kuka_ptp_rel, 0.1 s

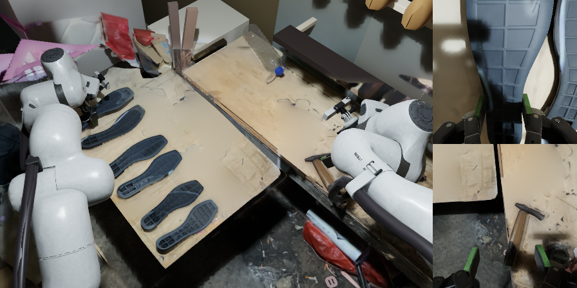R joints 9 -12 -4 -137 19 139 -52, 528 -231 276, 24 24 -94, 71 -71 0, 74. L joints 20 62 3 -58 -5 122 66, 731 589 27, 4 -3 -100, -64 -77 0, 46. Camera -4 43 1206, 49 5 -87, 10 -99 0

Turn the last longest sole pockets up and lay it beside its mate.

R: GRIP(73.8)
L: PTP_REL {A1 0.12, A2 0.05, A3 -0.17, A4 0.06, A5 0.27, A6 0.00, A7 -0.09}
L: GRIP(7.2)
